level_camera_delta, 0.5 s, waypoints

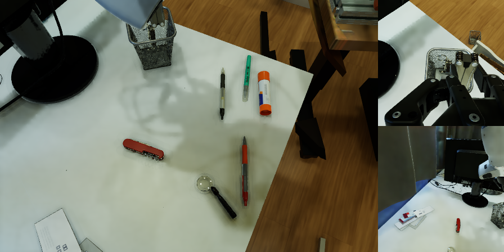R -64 328 440, -16 76 64, 96 -3 27, 29. Camera 544, 0 89 46, 100 0 0

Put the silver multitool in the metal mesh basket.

R488505498507505505472
